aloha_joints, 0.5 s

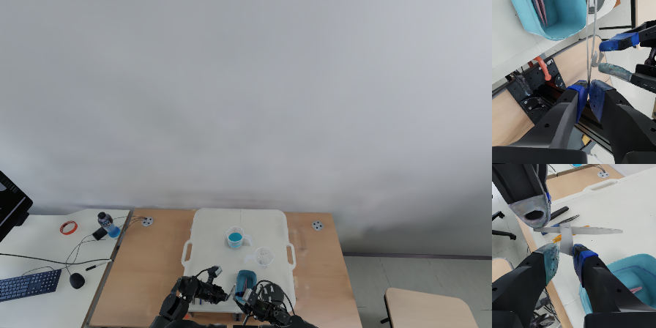R joints 4 40 -59 97 20 8 6, 205 26 160, 44 83 -34, 88 -47 -1, 11. L joints 0 -35 16 102 -74 -5 74, 197 62 168, 1 -70 -71, -34 -67 66, 2. Camera -88 14 1238, 70 -1 -72, 1 -100 3
[0.000, -0.604, 0.271, 1.783, -1.298, -0.087, 1.297, 0.02, 0.069, 0.706, -1.022, 1.693, 0.356, 0.136, 0.107, 0.12]

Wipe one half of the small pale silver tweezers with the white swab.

[0.000, -0.602, 0.272, 1.777, -1.306, -0.102, 1.291, 0.00, 0.083, 0.704, -1.022, 1.683, 0.351, 0.143, 0.113, 0.00]
